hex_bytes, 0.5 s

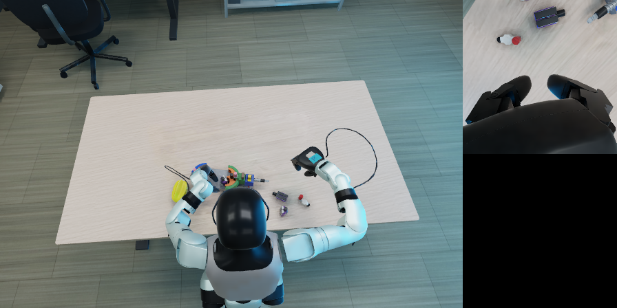R 254 931 424, -1 100 -1, -75 0 66, 20, tips -11 68 125, -10 95 123, -47 42 56. L -84 1028 408, 60 74 -28, -13 44 89, 53, tips 14 48 128, 15 111 132, 46 40 54. Camera 1105, -2 88 47, 100 2 0

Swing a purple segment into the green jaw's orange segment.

800800800800800800BCA80080080080080080080080080084C84B8798007FF7F75C7800800800800800800800800800
